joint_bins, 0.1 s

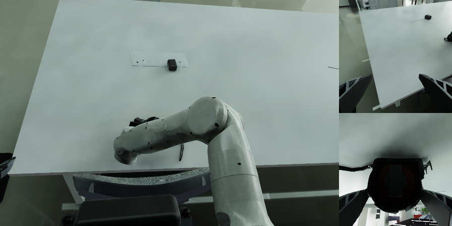R joints 4 -89 -50 -83 -20 43 62, 525 -93 71, 66 -40 -63, 51 86 0, 78. L joints 102 -73 -141 -115 17 37 -83, 351 400 172, 75 -32 -58, -40 -92 -1, 80. Camera -3 -5 913, 57 -15 -81, -8 -99 12

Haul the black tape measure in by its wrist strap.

128 128 128 128 128 128 128 122 128 128 128 128 128 128 128 245
